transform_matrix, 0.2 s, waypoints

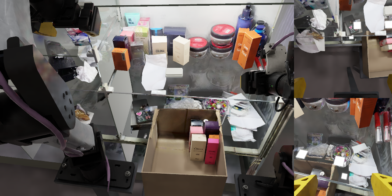R 296 -197 98, 80 22 -56, 24 -97 -4, 61. L 197 278 305, 47 1 -88, 2 -100 0, 94. Camera -243 5 552, 68 18 -71, 16 -98 -8
right matrix: 0.554 0.235 0.799 0.296 0.101 -0.971 0.216 -0.197 0.827 -0.039 -0.561 0.098; gripper: 0.061
left matrix: 0.884 0.018 0.467 0.197 0.015 -1.000 0.012 0.278 0.468 -0.003 -0.884 0.305; gripper: 0.094

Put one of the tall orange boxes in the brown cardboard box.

right matrix: 0.430 0.214 0.877 0.357 0.088 -0.977 0.195 -0.203 0.898 -0.006 -0.439 0.134
